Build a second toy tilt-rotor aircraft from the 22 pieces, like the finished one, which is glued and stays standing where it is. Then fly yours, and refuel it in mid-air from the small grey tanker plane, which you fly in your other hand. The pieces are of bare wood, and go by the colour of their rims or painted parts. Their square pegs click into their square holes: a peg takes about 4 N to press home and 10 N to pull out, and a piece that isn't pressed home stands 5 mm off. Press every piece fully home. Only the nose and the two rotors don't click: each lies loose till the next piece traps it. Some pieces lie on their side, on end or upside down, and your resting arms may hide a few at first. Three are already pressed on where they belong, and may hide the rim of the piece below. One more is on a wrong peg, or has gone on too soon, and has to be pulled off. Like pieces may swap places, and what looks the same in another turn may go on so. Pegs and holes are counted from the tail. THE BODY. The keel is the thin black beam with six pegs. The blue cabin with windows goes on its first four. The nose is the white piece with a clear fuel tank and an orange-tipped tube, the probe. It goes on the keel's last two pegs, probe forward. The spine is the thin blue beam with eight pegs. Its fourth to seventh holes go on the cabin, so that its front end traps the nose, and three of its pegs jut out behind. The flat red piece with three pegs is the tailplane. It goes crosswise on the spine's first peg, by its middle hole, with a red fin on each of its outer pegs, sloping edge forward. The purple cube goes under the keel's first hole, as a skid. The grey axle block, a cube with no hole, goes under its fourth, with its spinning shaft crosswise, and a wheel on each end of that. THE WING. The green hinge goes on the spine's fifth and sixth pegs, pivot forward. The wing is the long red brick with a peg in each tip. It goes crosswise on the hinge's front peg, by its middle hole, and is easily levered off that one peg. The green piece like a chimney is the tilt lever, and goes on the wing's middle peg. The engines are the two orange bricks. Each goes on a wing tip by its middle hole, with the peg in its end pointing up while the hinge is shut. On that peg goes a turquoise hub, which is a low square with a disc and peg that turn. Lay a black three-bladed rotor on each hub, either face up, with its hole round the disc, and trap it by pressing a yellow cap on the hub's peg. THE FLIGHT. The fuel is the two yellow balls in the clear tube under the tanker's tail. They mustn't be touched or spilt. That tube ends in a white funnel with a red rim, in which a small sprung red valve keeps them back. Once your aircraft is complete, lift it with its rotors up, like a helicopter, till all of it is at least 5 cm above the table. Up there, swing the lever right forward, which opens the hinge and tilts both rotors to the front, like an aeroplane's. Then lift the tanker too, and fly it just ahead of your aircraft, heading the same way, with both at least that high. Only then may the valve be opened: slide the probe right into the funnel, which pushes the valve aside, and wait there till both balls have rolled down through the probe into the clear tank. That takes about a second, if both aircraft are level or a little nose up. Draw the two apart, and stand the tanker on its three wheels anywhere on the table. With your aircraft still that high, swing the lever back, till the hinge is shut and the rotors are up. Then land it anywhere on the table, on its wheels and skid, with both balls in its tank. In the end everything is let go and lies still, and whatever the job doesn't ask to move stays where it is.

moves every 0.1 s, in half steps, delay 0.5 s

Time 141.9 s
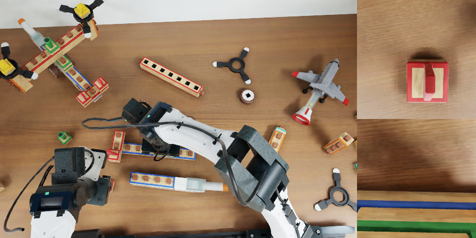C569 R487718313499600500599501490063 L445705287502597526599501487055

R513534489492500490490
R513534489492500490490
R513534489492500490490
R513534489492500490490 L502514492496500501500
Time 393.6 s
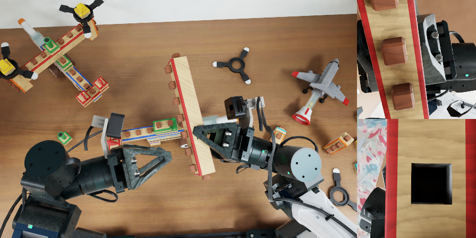C569 R505634299406472520477595521031 L497631291595509530519407468056

L518486537503484497500
L510480529505484497500
R503496497 L502474525505486495500
R503496497 L497474520505488495500
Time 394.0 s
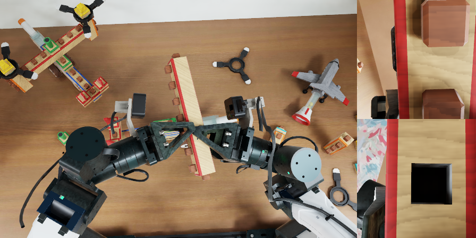C569 R505634299406473520477595521031 L504634304589511544522405478056

R503496497 L498474516505490497500
R501496496 L499474512505492497500
R501496496 L499474512505492497500
R503496497 L500474510505492497500
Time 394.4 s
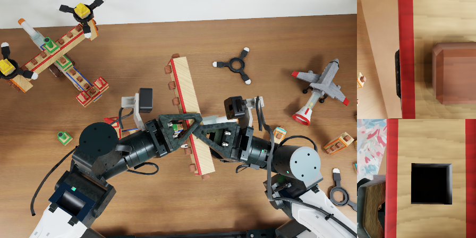C569 R505635300406473521477595520031 L507635307588511547523405479056

R502496499 L499476512505492497500
L498480508505494497500
R498504501 L499484504
R497506503 L500486498
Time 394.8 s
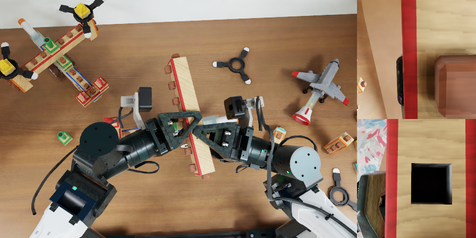C569 R505635300406473521477595520031 L506635308587510548523405479056

R499506504 L502490499
R499506504 L502494499
R499506504 L500496498
R498504501
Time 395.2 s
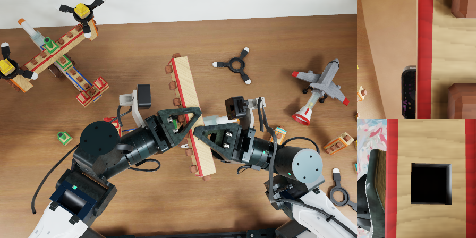C569 R505634299406472520476595522031 L506633309585510552524405479056

R500504502
hold
L500502498500500500460
L500502500500500500460
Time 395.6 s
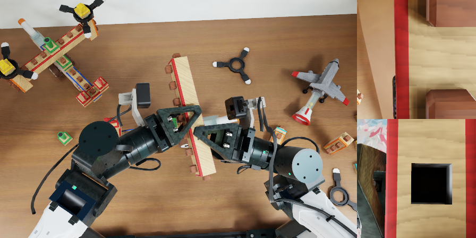C569 R505634299406472520476595522031 L506632309585508552523405478056

L500502500500500500464
L500504500498500500468
L500504500498500500468
L500504500498500500468
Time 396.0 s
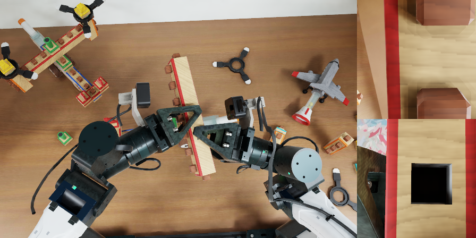C569 R505634299406472520477595521031 L506632309585508552523405478036

hold
hold
hold
hold
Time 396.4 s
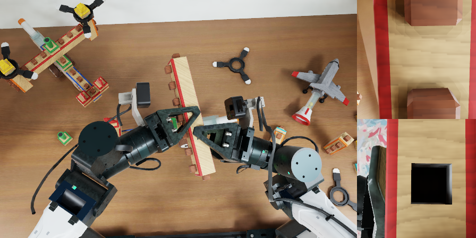C569 R505634299406473520477595521031 L506631309585508552522405477032

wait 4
R500500500500500500525
R500500500500500500525
R500500500500500500521
hold
hold
hold
R518508504500504500500
R535514510500508500500
R562530508496512499500
